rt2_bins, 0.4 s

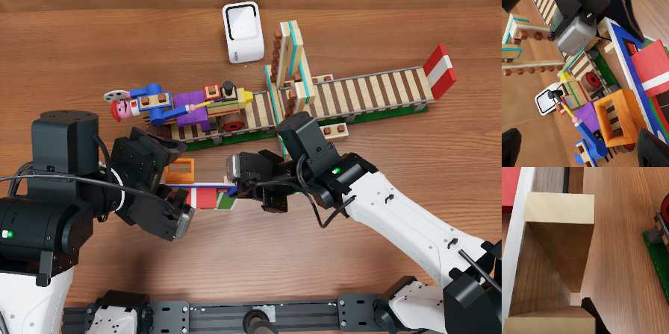R 222 47 164, -2 81 -59, 100 2 -1, 16. L 215 139 329, 45 -53 -71, -63 37 -68, 72. Camera 22 33 910, 31 -2 -95, -3 -100 1

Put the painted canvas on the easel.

0 121 113 146 100 163 88 255 128 128 128 128 129 128 76
